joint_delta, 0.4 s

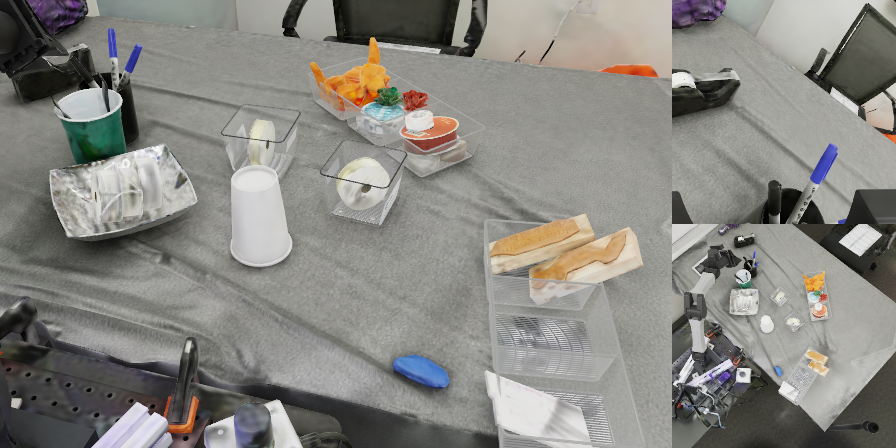R joints 34 134 108 2 25 -22, 572 288 166, 92 12 -37, 31 -81 50, 35. Camera -223 -393 597, 75 22 -62, 28 -96 0

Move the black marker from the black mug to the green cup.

R484622637497498498499
